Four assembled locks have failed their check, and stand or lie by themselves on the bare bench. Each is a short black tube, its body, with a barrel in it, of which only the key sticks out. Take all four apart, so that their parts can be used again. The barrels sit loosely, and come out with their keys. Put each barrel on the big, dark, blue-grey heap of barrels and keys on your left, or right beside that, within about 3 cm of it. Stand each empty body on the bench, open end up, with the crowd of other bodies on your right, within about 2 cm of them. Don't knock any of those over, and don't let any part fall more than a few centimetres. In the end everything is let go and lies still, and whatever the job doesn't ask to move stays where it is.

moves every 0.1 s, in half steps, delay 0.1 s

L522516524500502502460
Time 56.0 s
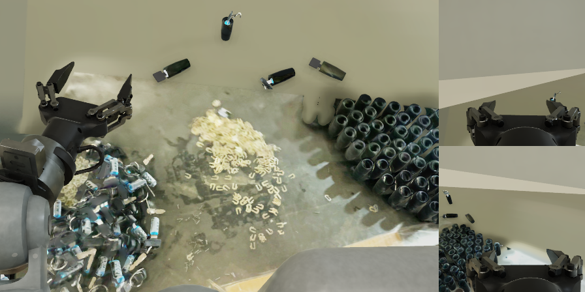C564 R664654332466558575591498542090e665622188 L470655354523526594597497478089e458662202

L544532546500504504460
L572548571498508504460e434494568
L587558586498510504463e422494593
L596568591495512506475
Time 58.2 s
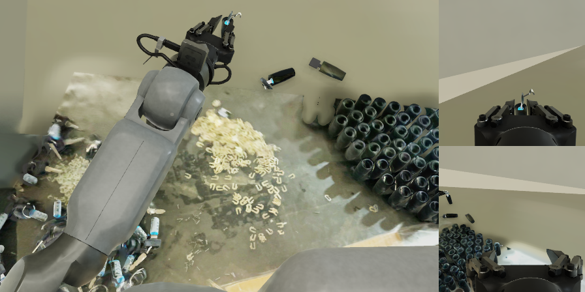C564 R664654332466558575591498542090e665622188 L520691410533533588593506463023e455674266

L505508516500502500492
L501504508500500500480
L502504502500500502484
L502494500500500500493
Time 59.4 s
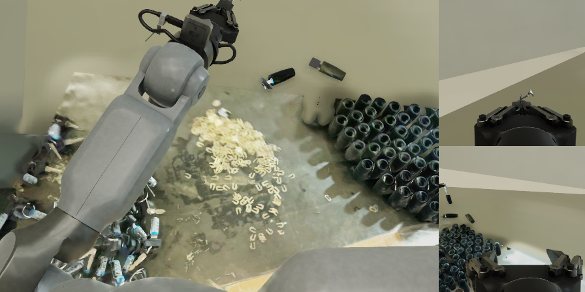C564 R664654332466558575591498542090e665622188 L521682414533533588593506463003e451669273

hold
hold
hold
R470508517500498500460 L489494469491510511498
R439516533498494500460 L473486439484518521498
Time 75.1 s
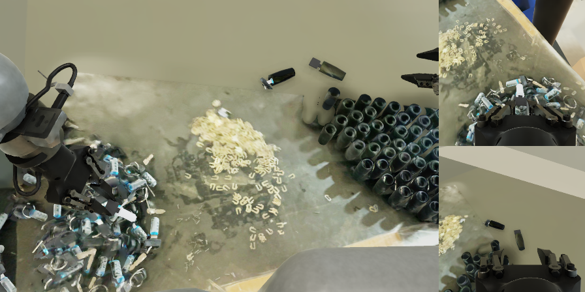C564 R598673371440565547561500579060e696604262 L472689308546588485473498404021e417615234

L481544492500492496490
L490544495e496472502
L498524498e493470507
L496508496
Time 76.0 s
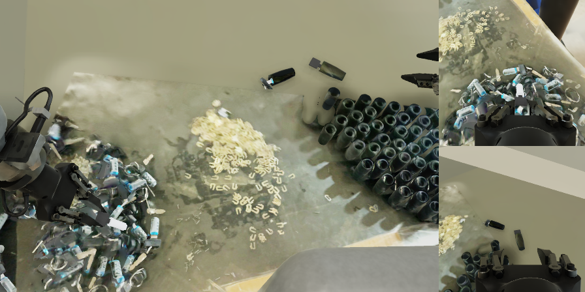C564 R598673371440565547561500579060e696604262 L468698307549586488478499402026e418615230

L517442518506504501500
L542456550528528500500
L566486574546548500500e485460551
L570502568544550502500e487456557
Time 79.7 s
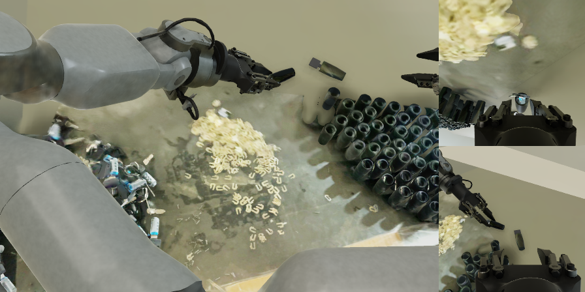C564 R598673371440565547561500579060e696604262 L545707387574562527455516588034e444604314

L504502504500498500466
L502490502500500498478
L502480502500500498478
L504466502500500500478e498476498
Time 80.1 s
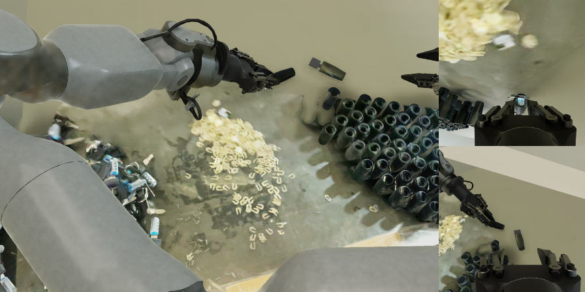C564 R598673371440565547561500579060e696604262 L546707387574562527455516588023e445605314

L506458503e496470496
L504472502
L502490500
hold
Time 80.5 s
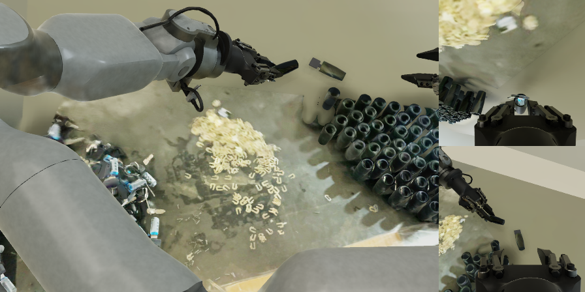C564 R598673371440565547561500579060e696604262 L546702387574562527455515588023e444601314

hold
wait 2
L505498494493486509490
L509498489488474521490
L524488474482468526490
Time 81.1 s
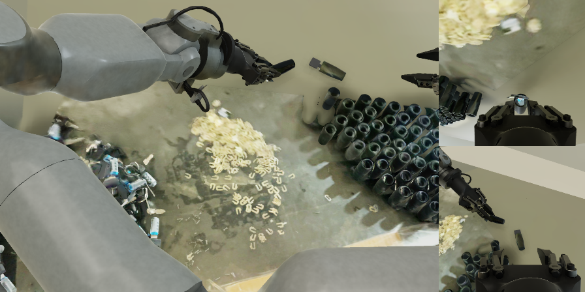C564 R598673371440565547561500579060e696604262 L545702388567567531446516583023e444599314

L529488468475462528490
L531484467473462528490
L529488470471460528490
L528486476470460523490
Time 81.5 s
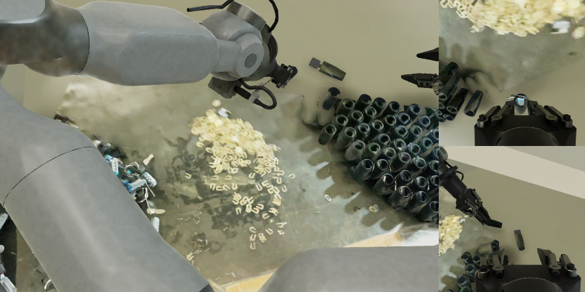C564 R598673371440565547561500579060e696604262 L547702383544583533424516563023e449593317

L526488478468462521490
L519488486468460519490
L519488488468460517490
L519488490465460513490e576482529
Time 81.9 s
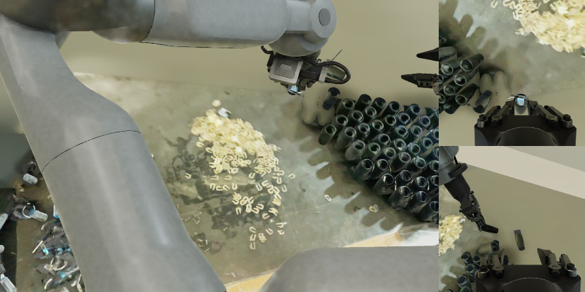C564 R598673371440565547561500579060e696604262 L552700376520596520406513532023e464589326

L519488490463458511490e572492524
L515488493463454509490
L519490490461454505490
L519494490460452500490
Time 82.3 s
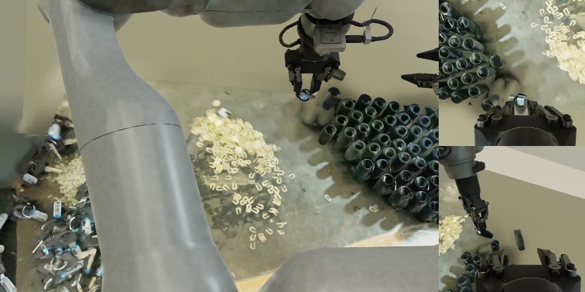C564 R598673371440565547561500579060e696604262 L556698370509599492401509493023e479588331

L521494490458450496490
L519496490459454492490e509552509
L517496489463456491490e500550504
L517498487467460489490
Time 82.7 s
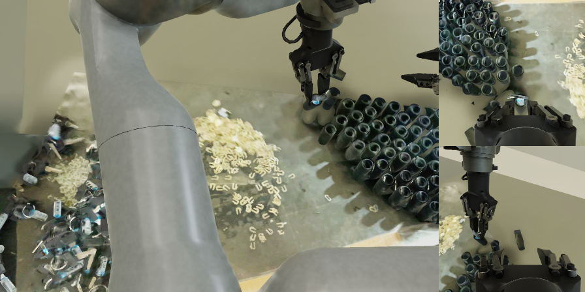C564 R598673371440565547561500579060e696604262 L561696365520592466409504458023e484595334

L515500487471464489490
L515506485475470490490
L516510483479474488490
L511522487489484493490
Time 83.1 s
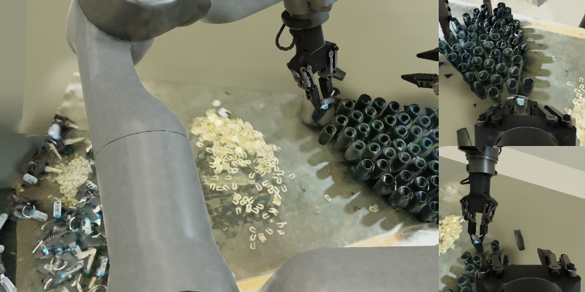C564 R598673371440565547561500579060e696604262 L564696362537581455423500437023e482603333

L505532492494494497490e506510501
L505522494e510502503
L498510500
hold
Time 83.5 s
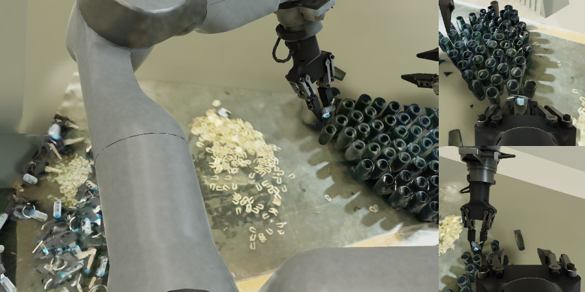C564 R598673371440565547561500579060e696604262 L566700360541578453426499433023e481605333

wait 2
L498502502500500500514
L500502500500500500510
L490482517502500500508
L479462534
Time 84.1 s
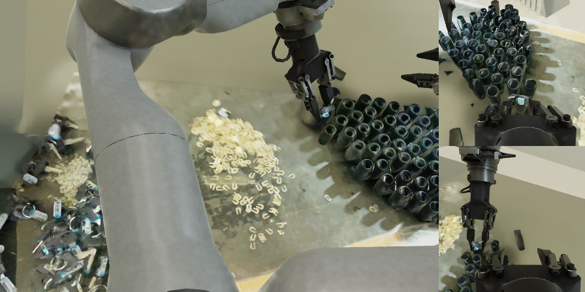C564 R598673371440565547561500579060e696604262 L566700360542578453426499433031e481605333

L487464579510482499500
L498482612520468500500
L502498619522464502500e508484503
L506504615522464502500
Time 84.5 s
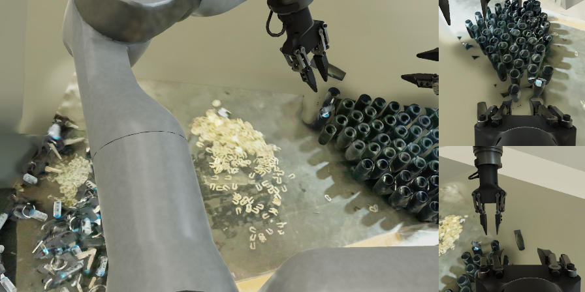C564 R598673371440565547561500579060e696604262 L564695377547582467436506423032e481602333

L506506589518470502500
L502506566514478501500
L501504534506490501500
L499502508
